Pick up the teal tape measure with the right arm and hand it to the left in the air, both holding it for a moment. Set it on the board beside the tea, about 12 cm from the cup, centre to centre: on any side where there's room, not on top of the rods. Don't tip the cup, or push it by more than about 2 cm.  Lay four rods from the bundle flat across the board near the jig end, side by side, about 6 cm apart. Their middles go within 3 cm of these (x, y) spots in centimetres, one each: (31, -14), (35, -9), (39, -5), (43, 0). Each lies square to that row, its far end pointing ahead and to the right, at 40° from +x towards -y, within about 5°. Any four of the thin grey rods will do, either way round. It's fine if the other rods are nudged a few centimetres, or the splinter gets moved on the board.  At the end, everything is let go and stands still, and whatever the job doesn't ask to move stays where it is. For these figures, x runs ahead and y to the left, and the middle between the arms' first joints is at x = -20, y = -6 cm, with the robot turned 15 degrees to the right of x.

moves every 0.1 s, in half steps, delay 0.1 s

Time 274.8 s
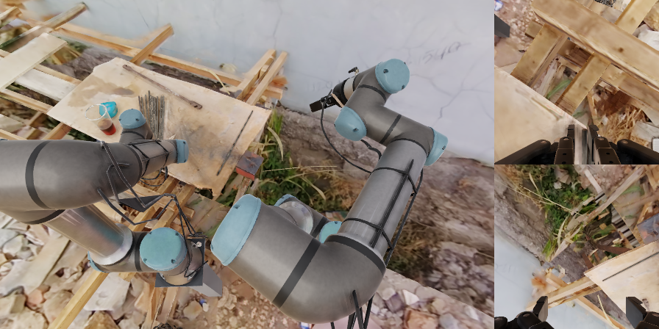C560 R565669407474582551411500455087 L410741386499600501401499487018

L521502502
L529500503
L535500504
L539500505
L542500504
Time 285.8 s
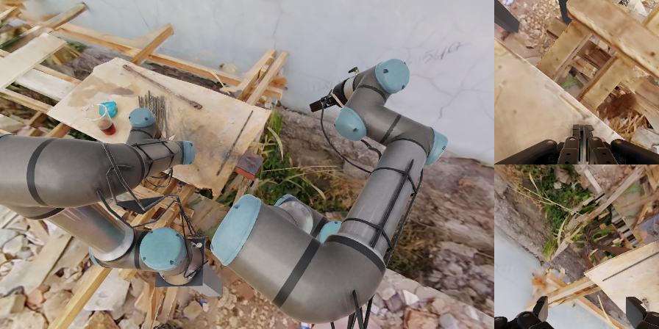C560 R565669407474582551411500455087 L417742388500600500402500479018

L497460512
L489458554
L480462596
L470474635
L465486663
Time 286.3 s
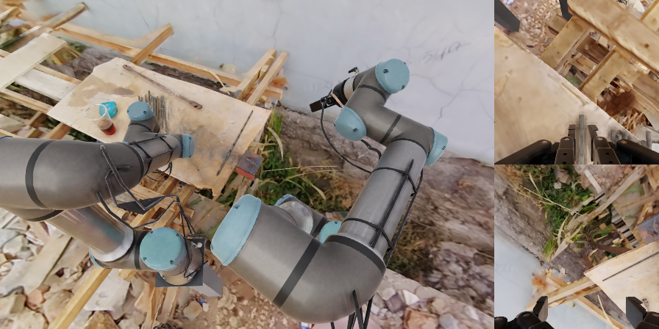C560 R565669407474582551411500455087 L416737395500600500402500479017

L460492680
L458496690
L460500685
L461504679
L467512647
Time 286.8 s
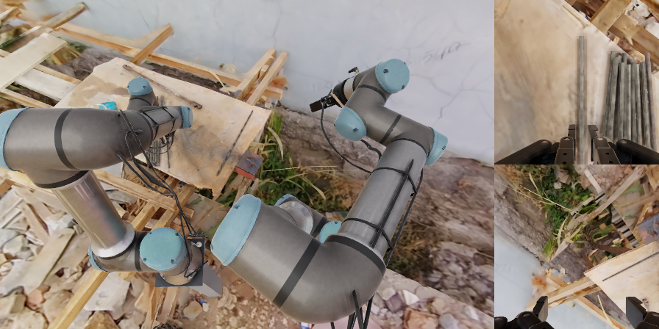C560 R565669407474582551411500455087 L411736422500600500402500479017

L473518617
L481516577
L487512547
L492508525
L495504513
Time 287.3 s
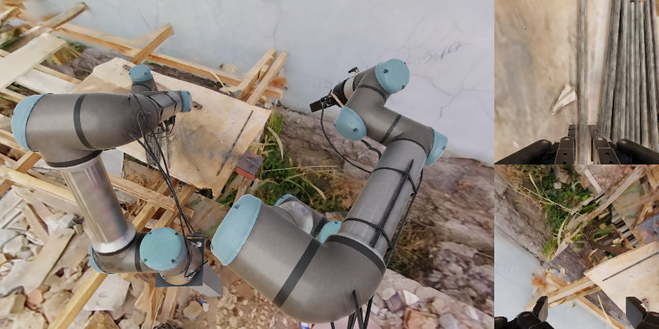C560 R565669407474582551411500455087 L407738436500600500402500479017

L498502506
hold
L502498496
L502498494
L502498494
L502498494
L502498496
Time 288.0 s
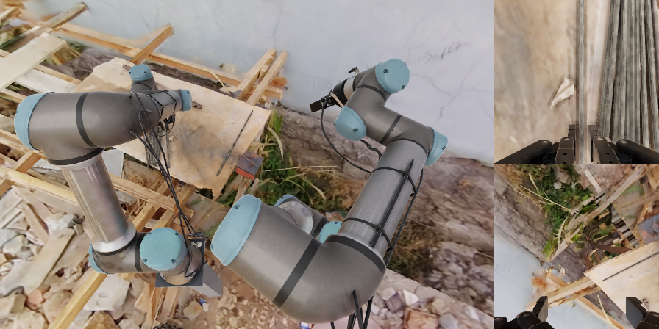C560 R565669407474582551411500455087 L407739437500600500402500479017

hold
hold
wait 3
L498508504
L498516504
L498522504
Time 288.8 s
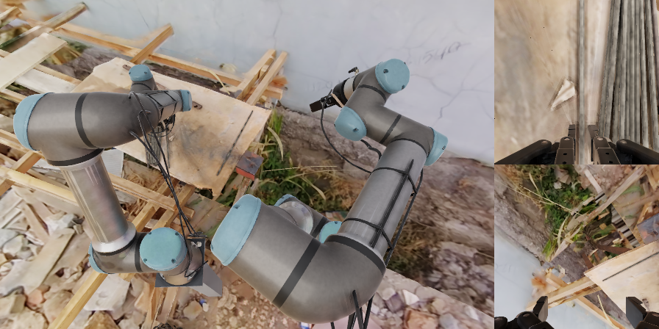C560 R565669407474582551411500455087 L407739437500600500402500479017

L499526502
L500520500
L499516497
L499510497
L499506497
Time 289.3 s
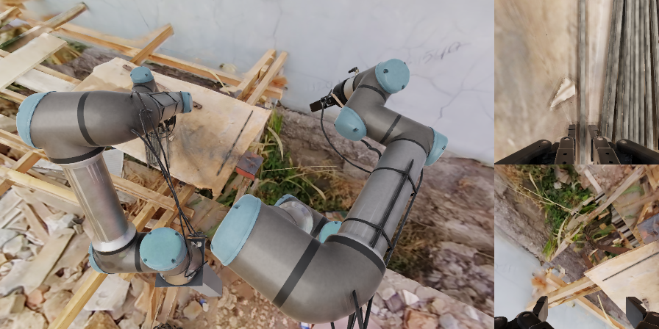C560 R565669407474582551411500455087 L407741437500600501402500479017

L499504497498498499483
L499504497498500499483
L498504499498498499483
hold
L499500502500500500490
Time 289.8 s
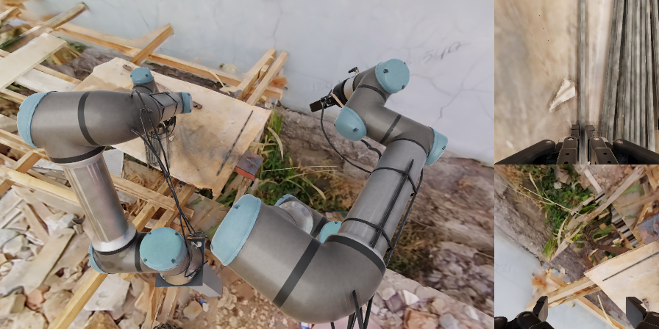C560 R565669407474582551411500455087 L407742437500600500402500479006

L500500500500500500495
L502482501500500500495
L504464502500500500495
L510446502
L515430506
L516442504
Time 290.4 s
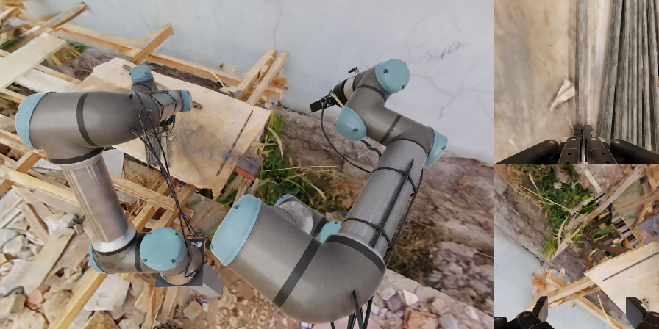C560 R565669407474582551411500455087 L408738437500600499402500478006

L511458505
L507474503
L506484502
L503490503
L503492503
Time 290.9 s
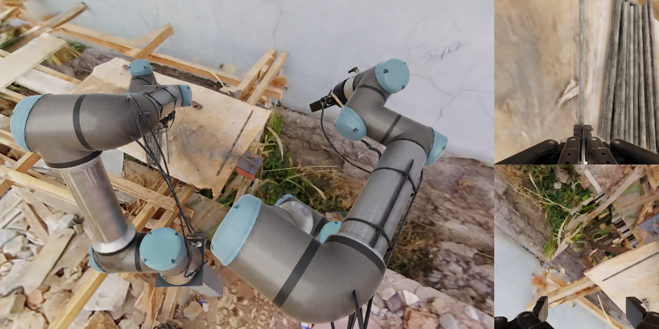C560 R565669407474582551411500455087 L409734437500600499402500478006

L501494503
L501496503
hold
hold
hold
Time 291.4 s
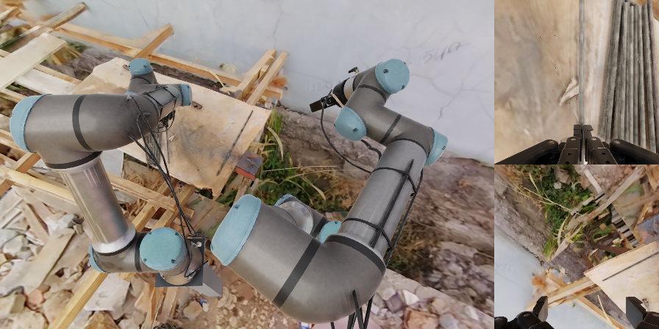C560 R565669407474582551411500455087 L409733438500600500402500479006

hold
L521502496500506500495
L544502492500512500495
L585500488500524500495
L622500481500534500495
L654500477500542500495
L675500475500548500495
L686500473500552500495
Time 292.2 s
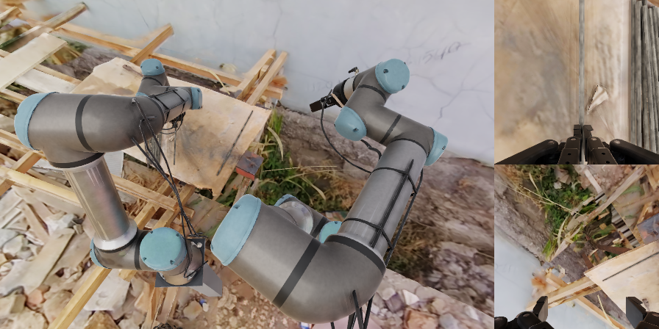C560 R565669407474582551411500455087 L425733436500600500400500494006

L693500472500554500495
L698498472500554500495
L699498470500556500495
L693502472500554500495
L687506472500552500495
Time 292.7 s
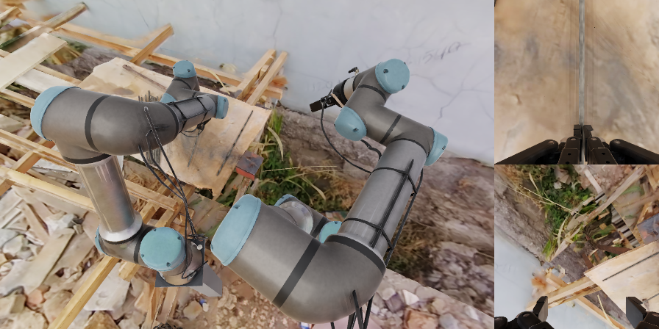C560 R565669407474582551411500455087 L455732432500600500402500522006

L648528477500540500495
L609550482500530500495
L566560486499518502495
L536562491499510502495
L518546494
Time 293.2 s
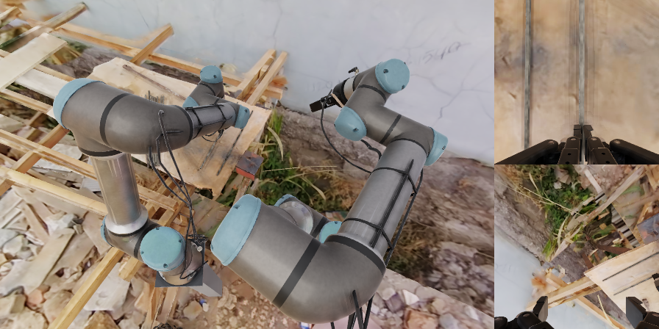C560 R565669407474582551411500455087 L473737429500600500408500538006

L508532497
L503520497
L501512498
L499508497
L499506497
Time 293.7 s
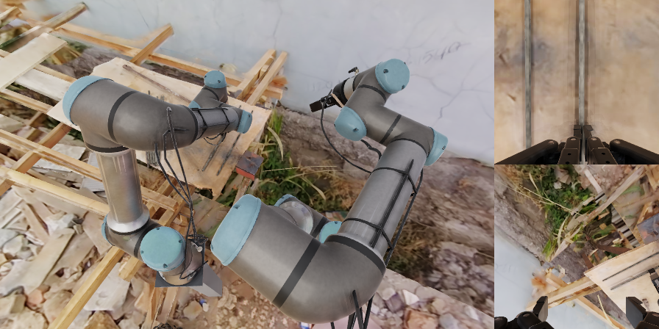C560 R565669407474582551411500455087 L474740429500600500408500539006

L499504497
hold
hold
hold
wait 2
L500500500500500500514
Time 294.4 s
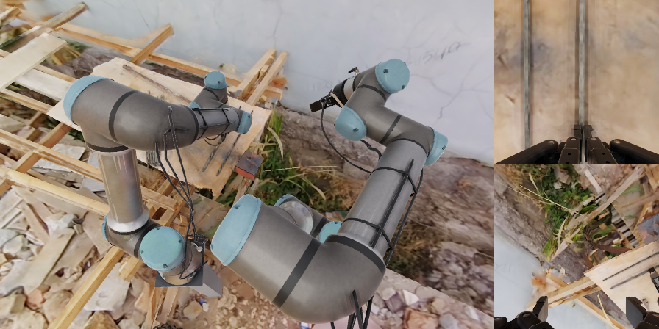C560 R565669407474582551411500455087 L474741429500600500408500539006

L500500500500500500512
L500500500500500500512
L500500500500500500512
L500476500500500500509
L500454500
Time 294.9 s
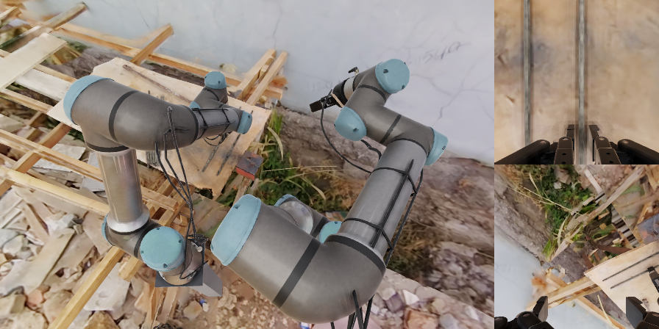C560 R565669407474582551411500455087 L474741429500600500408500539018

L471436523500496500500
L444426546501490498500
L406442576501482498500
L378460597501476498500
L356478611500474500500
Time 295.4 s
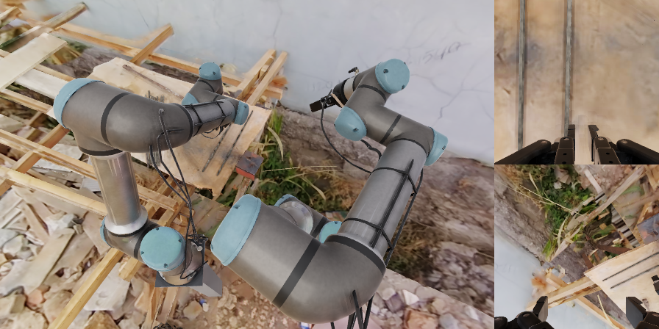C560 R565669407474582551411500455087 L467732435500600500406500535018

L344492619500472500500
L338498623500470500483
L336500625500470500483
L333502626500470500483
L333502626500470500490
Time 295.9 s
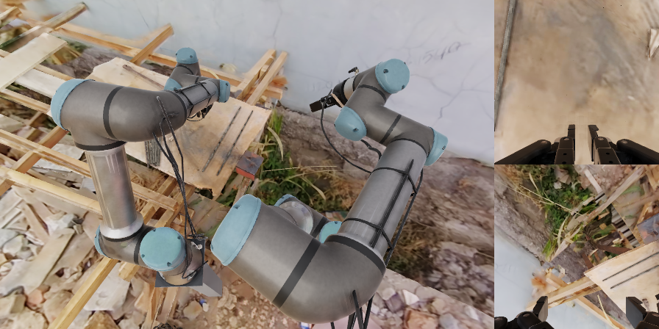C560 R565669407474582551411500455087 L444731453500600500402500520011

L333502626500468500490
L333502626500468500500
L333502626500468500500
L333502626500468500500
L333502626500468500500
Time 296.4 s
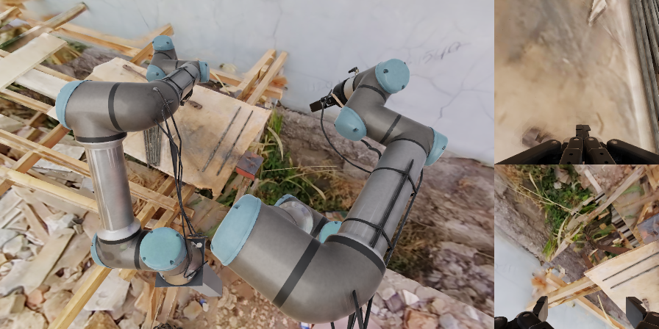C560 R565669407474582551411500455087 L419732472500600500400500504000

L331502625500470500500
L342516619500472500500
L352528612500474500500
L383540588500482500500
L413548568500488500500
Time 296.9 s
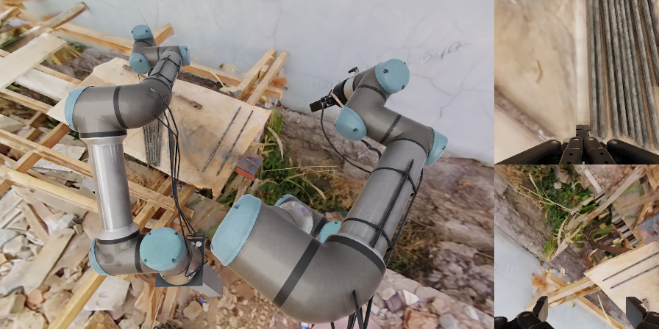C560 R565669407474582551411500455087 L396734490500600500401500490000

L445540544500492500500
L468530526
L482518512
L491510507
L495504502
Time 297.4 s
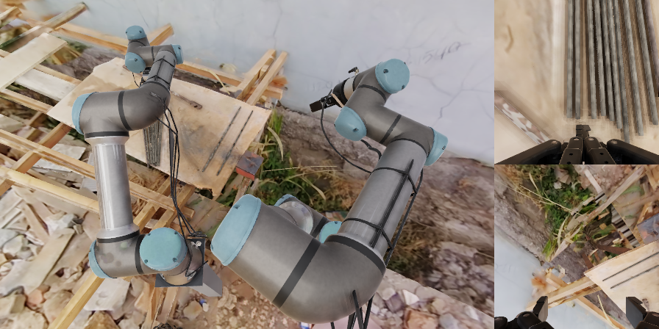C560 R565669407474582551411500455087 L390738496500600500401500487000

L496502500
hold
hold
hold
hold
